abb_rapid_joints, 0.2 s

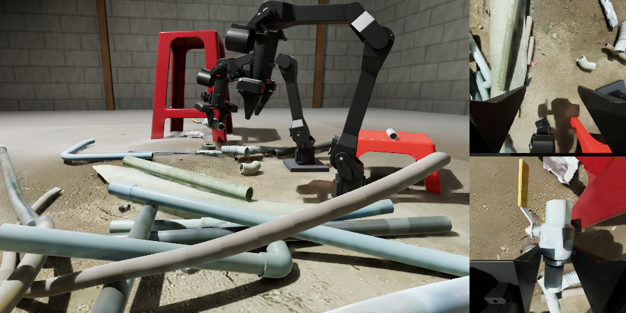R joints -25 103 89 -61 5 28, 350 -377 151, 20 -19 -96, -81 -59 -5, 37. L joints -25 79 83 -82 2 -4, 229 83 229, 17 -11 -98, -37 -93 4, 85. Camera 310 861 284, -4 -98 -22, -100 4 0
T_ROB_R: MoveAbsJ [-25.3,103.0,89.0,-60.8,5.0,28.3], vmax, fine, tool0;
T_ROB_R: g_MoveTo 36.9;
T_ROB_L: MoveAbsJ [-24.9,78.5,82.7,-82.5,1.5,-3.9], vmax, fine, tool0;
T_ROB_L: g_MoveTo 85.3;

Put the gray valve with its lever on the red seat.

T_ROB_R: g_MoveTo 0.0;
T_ROB_L: MoveAbsJ [-10.3,79.4,85.9,-84.7,0.9,-2.2], vmax, fine, tool0;
T_ROB_L: g_MoveTo 85.6;
